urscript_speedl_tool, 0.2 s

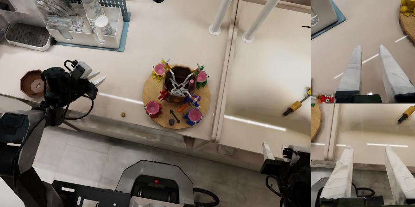R 350 717 74, 11 62 77, 99 0 -14, 40. L -200 796 335, 55 52 65, 75 3 -66, 26. Camera 935, 0 96 28, 100 0 0

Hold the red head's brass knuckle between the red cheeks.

speedl(in_tool([0.008, 0.000, -0.006, 0.01, 0.02, 0.01]), a=5) # right
rq_move(150) # right
speedl(in_tool([-0.185, -0.221, -0.019, 0.11, -0.43, -0.20]), a=5) # left
rq_move(185) # left
